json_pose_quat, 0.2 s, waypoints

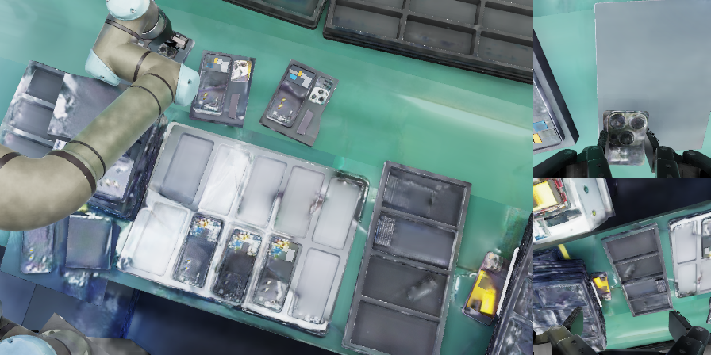R 374 -327 422, 47 0 -88, -2 100 -1, 88. L 738 520 63, 25 5 -97, -17 99 0, 40. Camera 295 -78 1383, 22 15 -96, 58 -82 0
{"right": {"position": [0.374, -0.327, 0.422], "rotation": [0.240, -0.010, 0.971, -0.002], "gripper": 0.088}, "left": {"position": [0.738, 0.520, 0.063], "rotation": [0.130, -0.084, 0.988, 0.012], "gripper": 0.040}}

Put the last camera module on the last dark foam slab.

{"left": {"position": [0.738, 0.519, 0.041], "rotation": [0.132, -0.078, 0.988, 0.010], "gripper": 0.030}}
